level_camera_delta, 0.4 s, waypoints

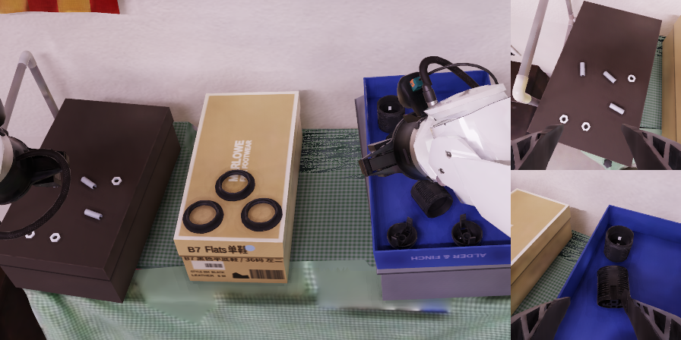R 72 778 632, -23 74 63, 94 1 33, 51. L -378 724 584, -4 88 46, 100 0 7, 57. Camera 957, -11 78 62, 99 14 0

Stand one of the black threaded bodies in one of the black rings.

R522509505501500499501 L500500500500500500501
